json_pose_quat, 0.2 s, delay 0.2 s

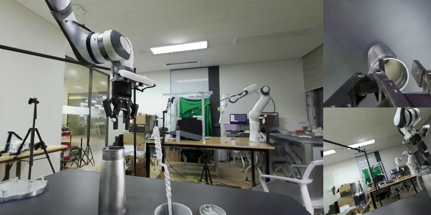R 541 42 311, -12 -11 -99, -94 33 7, 45. Camera 86 -321 333, 91 41 8, 42 -91 0
{"arm": {"position": [0.541, 0.042, 0.311], "rotation": [0.080, 0.576, -0.813, 0.013], "gripper": 0.045}}

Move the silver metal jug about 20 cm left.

{"arm": {"position": [0.516, 0.100, 0.287], "rotation": [-0.002, 0.574, -0.819, 0.000]}}
